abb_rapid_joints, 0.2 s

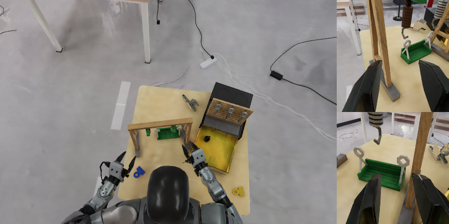R joints -4 -32 18 -32 27 16 2, 285 -67 118, 84 52 -17, 52 -85 -3, 33. L joints 62 77 14 -41 -50 -35 7, 206 182 161, 91 -38 -18, -39 -92 1, 42. Camera 9 22 1073, 42 1 -91, 7 -100 2
T_ROB_R: MoveAbsJ [-4.3,-31.7,18.2,-32.3,26.5,16.2,2.0], vmax, fine, tool0;
T_ROB_R: g_MoveTo 32.5;
T_ROB_L: MoveAbsJ [61.7,77.0,14.2,-41.3,-50.4,-34.7,6.8], vmax, fine, tool0;
T_ROB_L: g_MoveTo 42.1;

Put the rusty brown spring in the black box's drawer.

T_ROB_R: MoveAbsJ [-4.3,-28.7,22.5,-31.5,22.7,13.8,0.4], vmax, fine, tool0;
T_ROB_R: g_MoveTo 32.4;
T_ROB_L: g_MoveTo 42.5;
